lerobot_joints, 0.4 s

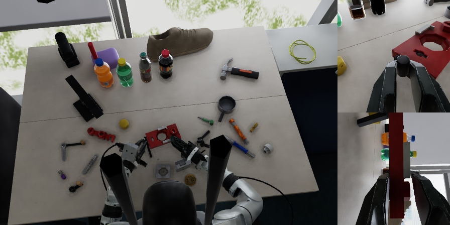R joints -30 -38 49 11 -47 -10 -21, 338 -22 69, 68 73 -1, 1 0 100, 24. L joints -9 21 -4 -24 -15 34 -18, 331 90 78, 83 -49 -25, -50 -86 2, 13. Camera -27 12 1047, 44 -3 -90, -8 -100 -1
{"right_j1.pos": -29.8, "right_j2.pos": -38.5, "right_j3.pos": 49.4, "right_j4.pos": 10.9, "right_j5.pos": -46.9, "right_j6.pos": -10.5, "right_j7.pos": -21.1, "right_grip.pos": 30, "left_j1.pos": -8.8, "left_j2.pos": 21.2, "left_j3.pos": -3.6, "left_j4.pos": -24.1, "left_j5.pos": -15.3, "left_j6.pos": 34.4, "left_j7.pos": -17.6, "left_grip.pos": 16}

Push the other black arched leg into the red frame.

{"right_j1.pos": -24.2, "right_j2.pos": -44.8, "right_j3.pos": 47.7, "right_j4.pos": 4.8, "right_j5.pos": -46.5, "right_j6.pos": -10.4, "right_j7.pos": -22.4, "right_grip.pos": 30, "left_j1.pos": -8.8, "left_j2.pos": 21.1, "left_j3.pos": -3.4, "left_j4.pos": -24.5, "left_j5.pos": -15.0, "left_j6.pos": 34.7, "left_j7.pos": -16.9, "left_grip.pos": 0}
